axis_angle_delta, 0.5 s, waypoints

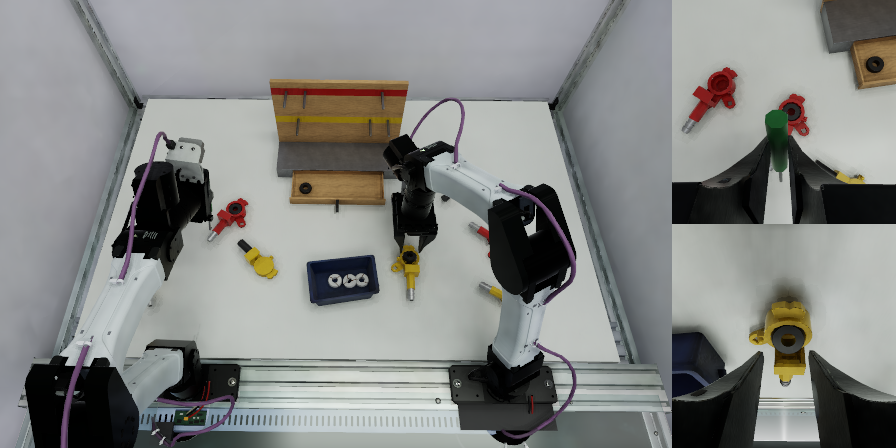R 280 -142 56, 0 0 -100, 0 -100 0, 37. L 330 279 175, 88 -13 -47, -15 -99 -1, 15. Camera -174 16 938, 50 0 -87, 1 -100 0

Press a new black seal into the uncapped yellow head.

right position: -0.3 -0.4 -1.7; rotation: -0.11 -0.72 -0.68 4.4; gripper: 3.7
left position: 0.0 0.0 0.0; gripper: 0.0
